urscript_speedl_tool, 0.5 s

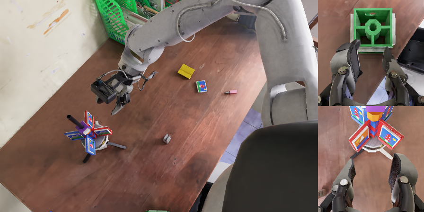R -172 657 250, -53 61 -58, -76 -4 65, 55. L -8 820 -165, 1 71 71, 100 0 -2, 31. Camera 903, 0 93 36, 100 0 0

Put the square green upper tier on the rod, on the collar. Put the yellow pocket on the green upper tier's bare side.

speedl(in_tool([-0.522, -0.064, -0.233, 0.08, -1.42, -0.19]), a=5) # right
rq_move(138) # right
speedl(in_tool([0.000, 0.000, 0.000, 0.00, 0.00, 0.00]), a=5) # left
rq_move(188) # left
